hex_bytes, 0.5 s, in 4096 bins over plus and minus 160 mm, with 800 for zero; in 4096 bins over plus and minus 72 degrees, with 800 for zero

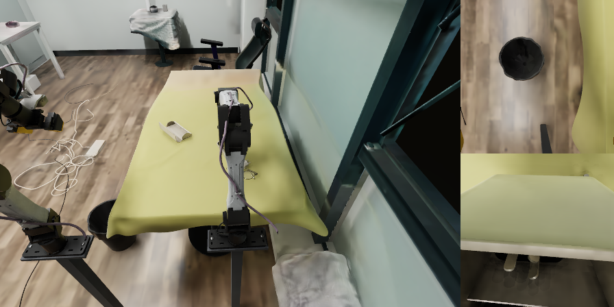R 8 680 847, 12 99 11, 50 3 -87, 87. L -652 503 693, -1 89 46, 100 -2 6, 94. Camera 815, 0 66 75, 100 0 0

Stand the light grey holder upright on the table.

2426FF8367F974386B5B878899F92B75087D880000
